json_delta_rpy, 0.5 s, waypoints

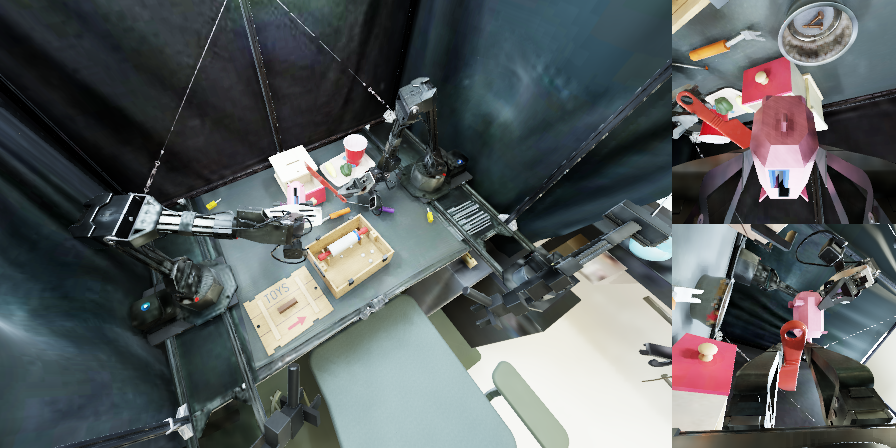R 39 -66 142, -14 98 15, -44 -20 87, 22. L 2 101 234, 69 -32 -65, 45 89 3, 49. Camera -434 216 837, 45 -26 -85, -50 -87 0

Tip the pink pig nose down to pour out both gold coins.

{"right": {"position": {"x": 0.2, "y": 0.0, "z": -0.3}, "grip": 0.00}, "left": {"position": {"x": 18.6, "y": -5.4, "z": 12.5}, "rotation": {"roll": -4.0, "pitch": -3.1, "yaw": 6.9}, "grip": 0.12}}
